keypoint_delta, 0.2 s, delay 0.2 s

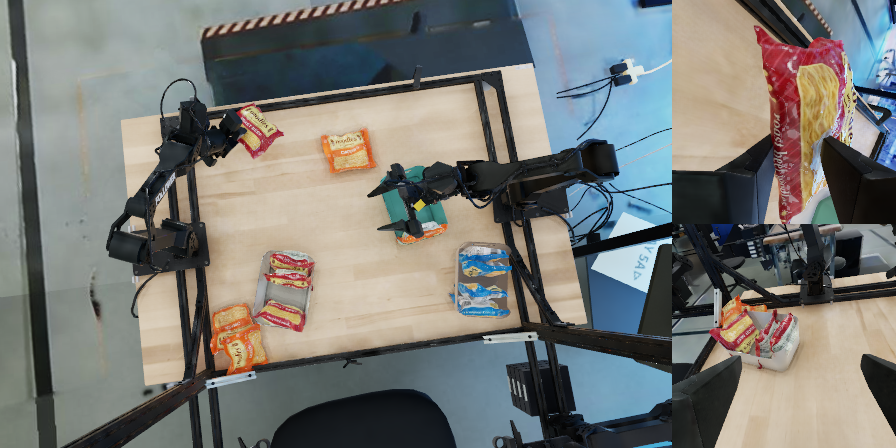R 99 1196 208, -88 37 -29, -24 18 95, 79. L -253 1334 440, 55 73 41, 56 -69 46, 27. Camera 1448, 0 99 15, 100 0 0

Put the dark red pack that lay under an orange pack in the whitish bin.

R500500500501499496499500504 L500472500485519487516482512
